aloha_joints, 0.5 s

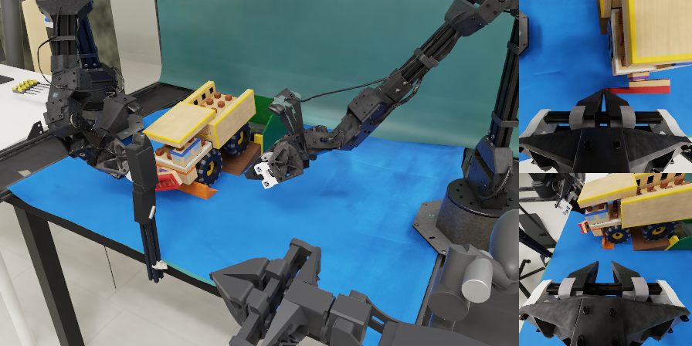R joints 24 3 50 42 -27 -25, -109 -61 97, -4 86 -51, 100 3 -3, 24. L joints -49 24 14 27 81 -143, -188 189 53, 61 -7 -79, -12 -99 0, 0. Camera -777 -448 546, 75 42 -51, 49 -87 0
[-0.856, 0.412, 0.246, 0.475, 1.414, -2.503, 0.00, 0.412, 0.055, 0.873, 0.724, -0.465, -0.441, 0.39]

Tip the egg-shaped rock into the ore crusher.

[-0.853, 0.418, 0.254, 0.478, 1.402, -2.504, 0.00, 0.412, 0.055, 0.873, 0.724, -0.465, -0.441, 0.40]
